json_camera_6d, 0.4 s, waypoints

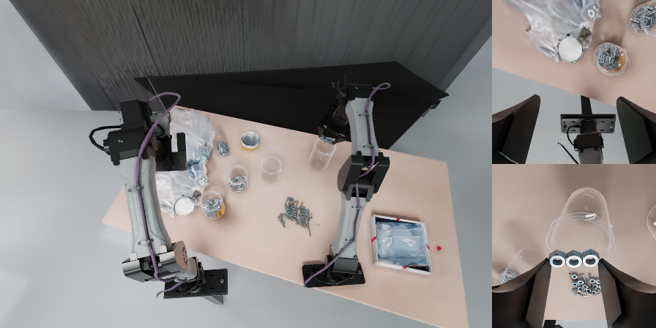R 309 -101 966, 3 29 96, 85 50 -18, 52. L -227 9 740, 1 6 100, 100 -4 0, 87. Camera 954, -2 -53 -85
{"right": {"position": [0.309, -0.101, 0.966], "rotation": [0.531, -0.816, 0.229, 0.847, 0.501, -0.178], "gripper": 0.052}, "left": {"position": [-0.227, 0.009, 0.740], "rotation": [-0.043, -0.997, 0.058, 0.999, -0.043, -0.003], "gripper": 0.087}}

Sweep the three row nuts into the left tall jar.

{"right": {"position": [0.310, -0.080, 0.994], "rotation": [0.531, -0.814, 0.235, 0.847, 0.500, -0.184], "gripper": 0.011}, "left": {"position": [-0.227, 0.009, 0.740], "rotation": [-0.043, -0.997, 0.058, 0.999, -0.043, -0.004], "gripper": 0.087}}
